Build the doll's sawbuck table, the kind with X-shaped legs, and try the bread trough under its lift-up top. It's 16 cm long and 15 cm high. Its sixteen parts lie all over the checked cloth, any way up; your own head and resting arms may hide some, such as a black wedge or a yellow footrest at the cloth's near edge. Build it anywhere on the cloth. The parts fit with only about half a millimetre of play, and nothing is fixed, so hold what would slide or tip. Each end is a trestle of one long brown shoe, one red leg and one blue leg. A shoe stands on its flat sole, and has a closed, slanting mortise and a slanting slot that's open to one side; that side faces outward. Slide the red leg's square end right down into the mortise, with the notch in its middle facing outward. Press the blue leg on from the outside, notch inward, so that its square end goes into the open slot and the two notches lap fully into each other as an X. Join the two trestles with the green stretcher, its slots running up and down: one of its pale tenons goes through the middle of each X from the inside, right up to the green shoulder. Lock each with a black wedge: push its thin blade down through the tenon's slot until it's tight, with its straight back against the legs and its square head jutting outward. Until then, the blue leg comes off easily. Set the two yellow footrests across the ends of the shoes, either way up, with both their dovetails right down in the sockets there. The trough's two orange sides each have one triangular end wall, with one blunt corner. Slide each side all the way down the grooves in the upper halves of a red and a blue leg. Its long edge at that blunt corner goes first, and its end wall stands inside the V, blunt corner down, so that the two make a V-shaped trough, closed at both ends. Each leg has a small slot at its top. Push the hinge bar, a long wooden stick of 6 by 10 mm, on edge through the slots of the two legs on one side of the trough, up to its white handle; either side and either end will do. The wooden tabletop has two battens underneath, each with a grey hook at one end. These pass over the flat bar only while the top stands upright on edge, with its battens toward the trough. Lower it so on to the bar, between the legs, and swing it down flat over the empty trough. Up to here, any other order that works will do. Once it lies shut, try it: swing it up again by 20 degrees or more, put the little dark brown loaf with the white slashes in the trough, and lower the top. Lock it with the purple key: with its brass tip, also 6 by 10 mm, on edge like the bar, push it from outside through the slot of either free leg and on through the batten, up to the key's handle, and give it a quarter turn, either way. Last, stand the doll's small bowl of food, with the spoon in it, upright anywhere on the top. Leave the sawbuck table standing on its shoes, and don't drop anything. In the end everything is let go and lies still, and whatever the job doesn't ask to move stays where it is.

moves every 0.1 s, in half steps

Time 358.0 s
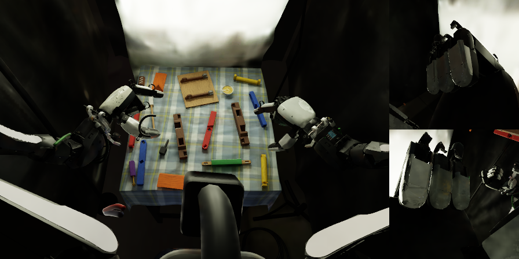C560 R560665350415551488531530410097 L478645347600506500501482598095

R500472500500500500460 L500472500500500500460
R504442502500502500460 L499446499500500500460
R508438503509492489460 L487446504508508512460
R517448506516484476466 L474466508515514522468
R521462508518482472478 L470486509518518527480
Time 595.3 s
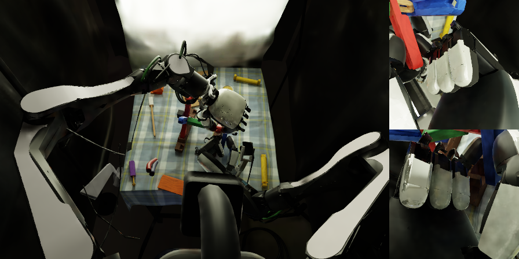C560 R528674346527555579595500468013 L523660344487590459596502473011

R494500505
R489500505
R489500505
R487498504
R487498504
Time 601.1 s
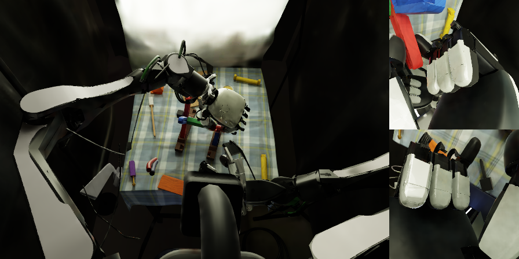C560 R520668321513577563589463527032 L523660344487590459596502474011

R519502496492488491500
R519506491486482494500
R520508484480476494500
R523508484476476501500
R526508484474478505500
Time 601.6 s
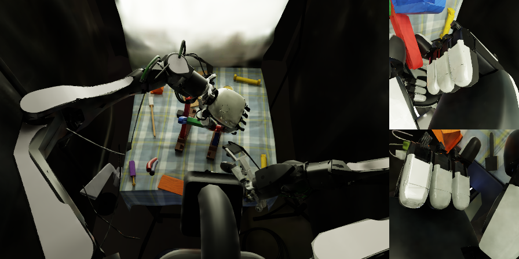C560 R521670314501587550579469552032 L523660344487590459596502474011

R526514481471482508500
R523516481473484509500
R519514491481490504500
R517516492484494504500
R513514491484494507500
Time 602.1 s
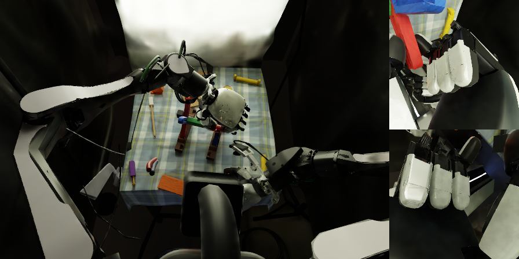C560 R524672310489594532574486566032 L523660344487590459596502474011

R513516488483494505500
R510514490487496504500
R509514495490498504500
R509516495490498504500
R509520495489498502500
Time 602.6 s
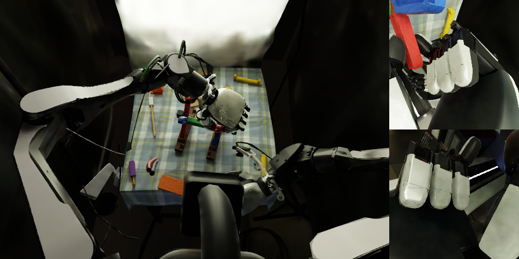C560 R525674307482596521571498570032 L523660344487590459596502474011

R507520496490498501500
R504514499
R504508502
R504506502
R506504503
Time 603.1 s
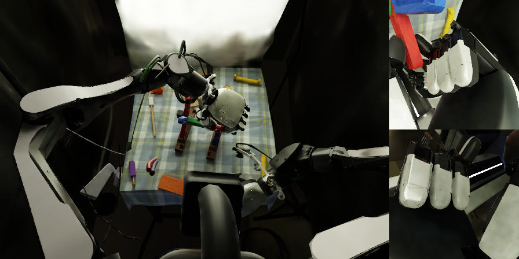C560 R526675306481597517570501572032 L523660344487590459596502474011

R506504503
R504504504
R504504504
R504504504
R504506504
R504506504
R506504503
R507504504
R505504506
R501518510503504497500
R498530516503504497500
R498534516502504496500
R498530513
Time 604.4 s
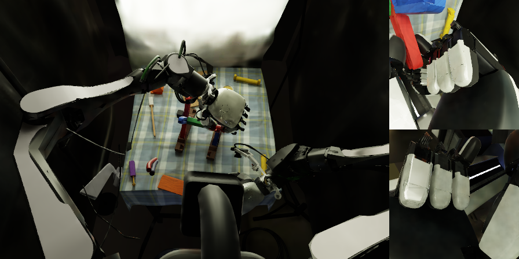C560 R525679308482597518571500571032 L523660344487590459596502474011

R498526510
R500524508503504497500
R500522508
R503516506
R503516509
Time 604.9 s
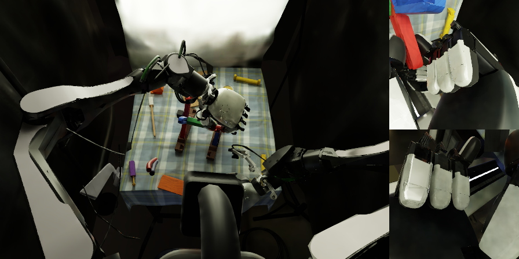C560 R524682309482596519571499570032 L523660344487590459596502474011

R501518510
R503518509
R503512506
R504508504
R506508503
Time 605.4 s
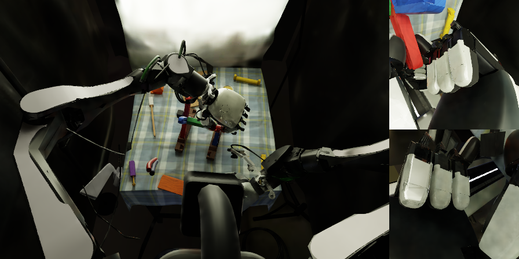C560 R523684310481596519571500570032 L523660344487590459596502474011

R506508503
R506508503
R506508503
R506508503
R506508503
R506508503
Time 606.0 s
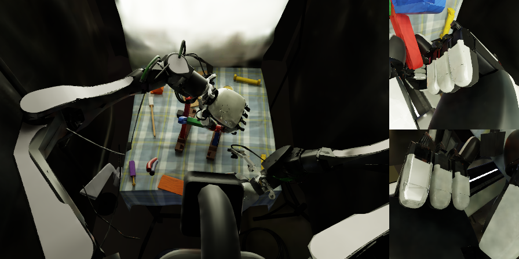C560 R523684310481596520571500570032 L523660344487590459596502474011

R504506504
R504506504
R504506504
R504506504
R503506503
R504506504
R503504503
R503506503
R504506504
R504504504
R504504504500504497467
R503506503500502497467
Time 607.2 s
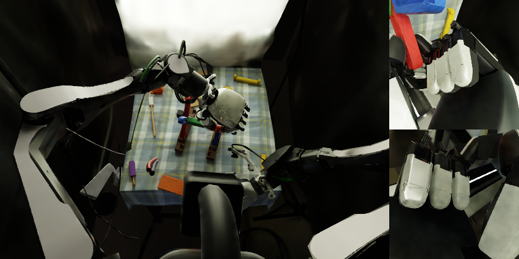C560 R524684311482596520573499569020 L523660344487590459596502474011

R501504499500500497480
R500500497500500500487
R499500496500500500487
R499500496500500500487
hold
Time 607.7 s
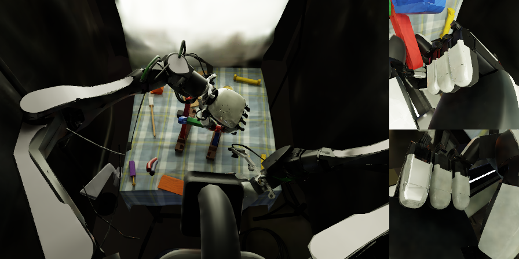C560 R524684311483596521573498569017 L523660344487590459596502474011

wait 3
L500500500500500500523
L500500500500500500523
L500500500500500500516
L500500500500500500512
L500500500500500500508
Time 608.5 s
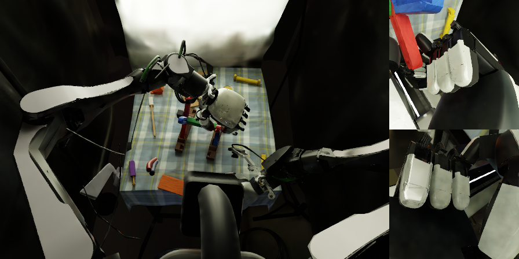C560 R524684311483596521573498568017 L523660344487590459596502474023

L500500500500500500507
L500500500500500500506
L500500500500500500505
L500500500500500500505
L500500500500500500505
L500500500500500500505
L500500500500500500505
L500500500500500500505
R499472499504498502490 L504476513
R496444498510494505490 L508454523
R493436501518488508490 L509434533504500502500
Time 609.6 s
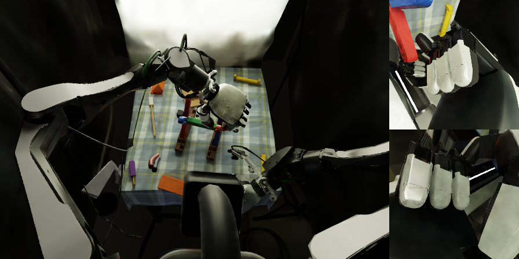C560 R524681309483596523570496571017 L523655346485590458596503473025

R495442510524486508490 L506430536506498503500
R498454510524484505490 L502434531506498503500
R497458508523484504490 L473466509508496509500
R495460510524484502490 L444492490512496516500
R494460508523484504490 L426508476515496519500
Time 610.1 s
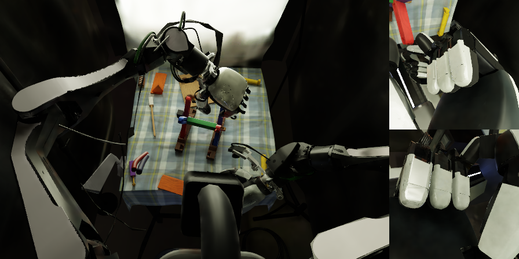C560 R524673310478590538560482578017 L518645348479591463596513477025

R496468507514490503490 L447504487511496512500
R497470506516490502490 L449502487511496512500
R496468504521486502490 L440504485514494515500
R494464505523484504490 L427506478515494519500
R496472504514490503490 L449504487509496513500
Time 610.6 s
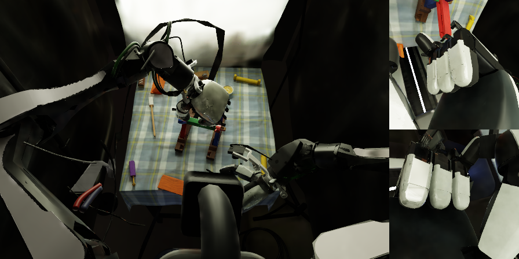C560 R523668310474584548552470580017 L504647344468590470595528483025

R497470506516490502490 L456518489511496512500
R497468503521486502490 L451534486512494513500
R496466504523486504490 L447540481511494514500
R497462503527482499490 L461542487507496513500
R497458503533478500490 L479540495508496509500
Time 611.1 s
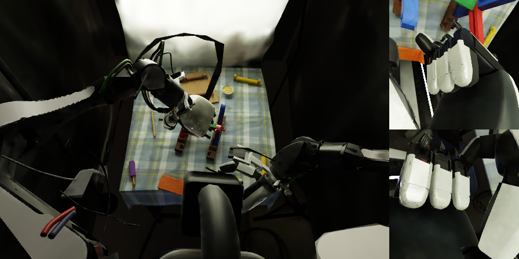C560 R523663311469574559540454579017 L494655341459588476591539489025

R496454504534478501490 L490524498504498504500
R497456506535480500490 L497508497
R497458503537480498490
R497458503535480497490
R497458503535480497490
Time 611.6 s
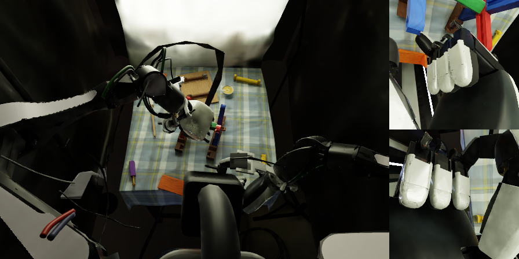C560 R523655312459556572524430567017 L493658340458588477591541489025

R497460503535480497490
R499462501535480497490
R500462503537482496490
R501464504536484494490
R498464504536484494490
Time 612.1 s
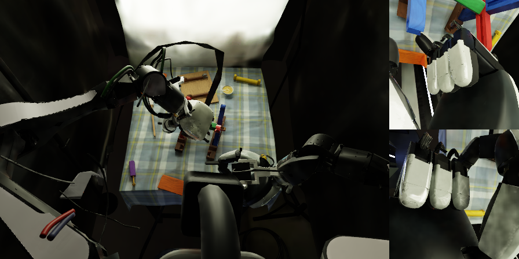C560 R523648313450534579510411545017 L493658340458588477591541490025

R500466506537484493490
R500466506537484493490
R501468507536484491490
R501470510536486491490
R502472511537486490490
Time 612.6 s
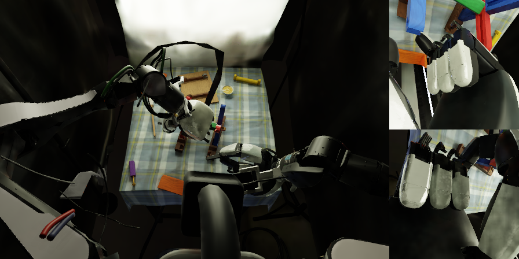C560 R524642316441513580498401515017 L493658340458588477591541490025

R502474511536486488490
R502474514536486488490
R501476516534488487490
R502480517534488484490
R499480517534486484490
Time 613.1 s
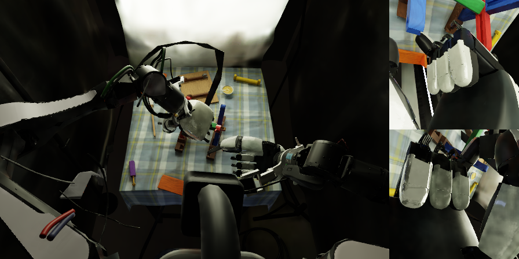C560 R524637321432497574486403482017 L493658340458588477591541490025

R502484520533486483490
R503488524532486481490
R506494527530488480490
R509498530530488477490
R507500531529488475490
